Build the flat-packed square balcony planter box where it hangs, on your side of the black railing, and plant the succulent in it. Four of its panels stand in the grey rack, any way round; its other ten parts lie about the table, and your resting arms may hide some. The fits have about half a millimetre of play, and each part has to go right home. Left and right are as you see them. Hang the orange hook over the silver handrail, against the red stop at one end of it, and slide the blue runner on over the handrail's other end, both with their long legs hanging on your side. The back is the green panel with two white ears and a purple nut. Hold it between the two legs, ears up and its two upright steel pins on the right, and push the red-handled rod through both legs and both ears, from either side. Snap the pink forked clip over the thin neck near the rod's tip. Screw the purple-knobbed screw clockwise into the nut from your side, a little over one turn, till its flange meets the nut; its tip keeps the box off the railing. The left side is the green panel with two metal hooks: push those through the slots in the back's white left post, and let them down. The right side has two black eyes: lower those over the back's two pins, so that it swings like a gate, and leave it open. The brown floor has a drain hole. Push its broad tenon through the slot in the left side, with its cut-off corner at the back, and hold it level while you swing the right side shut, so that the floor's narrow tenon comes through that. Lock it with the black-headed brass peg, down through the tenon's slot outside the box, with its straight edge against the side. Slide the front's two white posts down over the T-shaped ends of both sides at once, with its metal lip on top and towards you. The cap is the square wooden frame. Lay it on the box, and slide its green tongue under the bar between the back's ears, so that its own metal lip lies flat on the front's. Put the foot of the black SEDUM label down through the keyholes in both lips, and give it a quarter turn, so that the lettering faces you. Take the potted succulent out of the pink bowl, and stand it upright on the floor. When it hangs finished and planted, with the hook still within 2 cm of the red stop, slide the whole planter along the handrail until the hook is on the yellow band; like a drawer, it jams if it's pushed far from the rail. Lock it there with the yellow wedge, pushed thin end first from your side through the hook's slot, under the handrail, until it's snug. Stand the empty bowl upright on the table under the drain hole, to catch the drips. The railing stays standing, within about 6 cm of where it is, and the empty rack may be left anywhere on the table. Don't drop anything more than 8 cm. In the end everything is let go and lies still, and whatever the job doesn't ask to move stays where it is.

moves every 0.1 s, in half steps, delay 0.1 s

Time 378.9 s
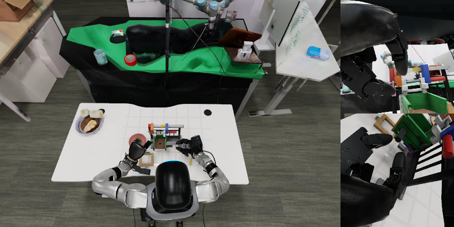C555 R515749370400504498499532595025e564726311 L470731361540560570435572475025e427702303

R518512506509488457509
R520512508508490455507
R520512508508490455506
R523512509508490455506
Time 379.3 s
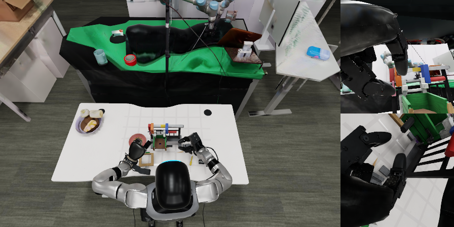C555 R518749372404528492500527596030e567722315 L470731361540560570435572475025e427702303

R525512509508490455506
R525514511508490455506
R525514511508492455505
R527512512510492453505
